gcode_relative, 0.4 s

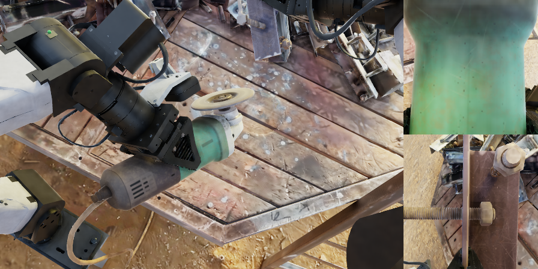R 401 81 295, 2 88 -48, 66 -37 -65, 3. L 171 72 173, 7 -71 -70, -3 -70 71, 60. Camera 0 0 701, 38 11 -92, 49 -87 10

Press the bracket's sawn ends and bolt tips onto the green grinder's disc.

T1 G91 G1 X-5.8 Y3.5 Z-3.0 A1.5 B0.0 C1.1 S0.0
T2 G91 G1 X1.1 Y-0.6 Z4.0 A-2.7 B-0.4 C-1.2 S19.7
